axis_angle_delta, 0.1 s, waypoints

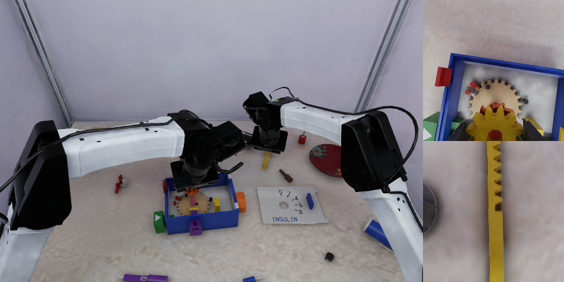R 515 -177 61, 47 -17 -87, -32 -95 1, 36. L 312 63 130, 46 15 -88, 30 -95 -1, 47. Camera -169 10 665, 77 0 -64, 0 -100 0

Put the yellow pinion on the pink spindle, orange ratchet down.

right rotation: 0.94 -0.17 0.28 0.4; gripper: 3.5
left position: 0.0 0.0 -0.9; rotation: -0.80 0.60 0.11 1.1; gripper: 4.1
